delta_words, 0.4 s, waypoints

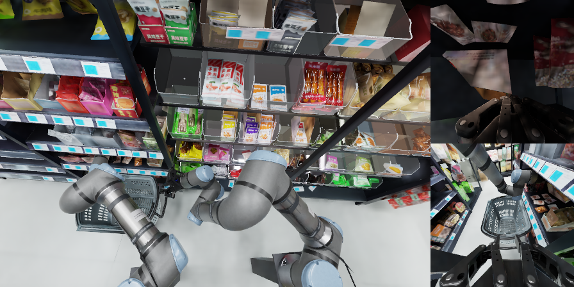R -240 975 297, -75 66 -4, 5 12 99, 40. L -672 1035 682, -14 21 97, -99 0 -14, 1. Camera 1629, 3 85 52, 100 -4 0

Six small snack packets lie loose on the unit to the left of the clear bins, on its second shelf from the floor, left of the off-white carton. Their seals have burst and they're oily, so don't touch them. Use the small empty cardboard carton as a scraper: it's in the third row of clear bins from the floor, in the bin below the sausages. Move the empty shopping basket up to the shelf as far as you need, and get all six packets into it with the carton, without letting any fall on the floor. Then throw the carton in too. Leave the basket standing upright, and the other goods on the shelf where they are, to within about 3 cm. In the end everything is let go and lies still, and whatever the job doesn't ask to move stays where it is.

R left 1 down 1 tipaway 0 close 1 L down 6 away 2 tipnear 1 close 1
